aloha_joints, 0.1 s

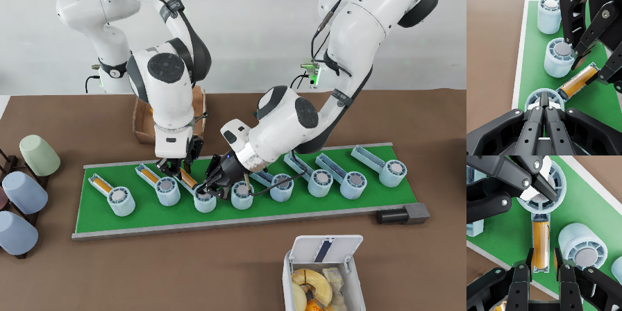R joints 23 12 3 -117 -2 130 -14, 527 -142 95, 2 0 -100, 67 -75 1, 28. L joints 1 40 -46 -100 -12 154 67, 586 -89 97, 5 -64 -77, -100 -8 0, 0. Camera 1055 -47 880, -59 4 -80, 4 100 2
[0.018, 0.697, -0.805, -1.753, -0.217, 2.694, 1.168, 0.00, 0.409, 0.201, 0.046, -2.037, -0.030, 2.273, -0.237, 0.32]

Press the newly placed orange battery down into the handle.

[0.017, 0.701, -0.799, -1.767, -0.214, 2.702, 1.172, 0.00, 0.413, 0.225, 0.049, -1.992, -0.025, 2.229, -0.233, 0.00]
